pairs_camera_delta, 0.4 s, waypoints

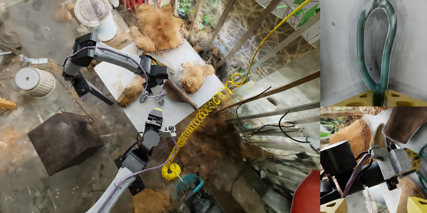R -12 32 723, 26 -77 58, -12 57 81, 50. L -23 -79 922, 18 49 85, -87 49 -10, 9. Camera 912, 0 -19 -98

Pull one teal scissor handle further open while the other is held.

R: rotation rx=+0.0 ry=+0.1 rz=+0.0 grip=+1 | L: position x=-3 y=-14 z=+9 rotation rx=-0.1 ry=+0.5 rz=-0.2 grip=-9
